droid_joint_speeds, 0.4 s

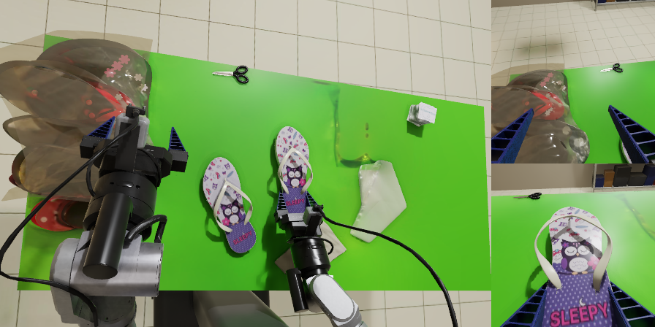R joints 15 -18 36 -92 85 29 11, 323 -170 17, 91 1 -42, 1 -100 0, 71. L joints -8 10 8 -138 16 83 93, 441 228 274, 81 -12 -57, -15 -99 -1, 103. Camera 298 196 883, 12 -25 -96, -3 -97 25

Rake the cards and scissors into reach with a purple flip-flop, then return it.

[-0.28, -0.46, 0.13, -0.79, -1.86, 0.45, -1.51, 0.71, 0.00, 0.00, 0.00, 0.00, 0.00, 0.00, 0.00, 0.00]
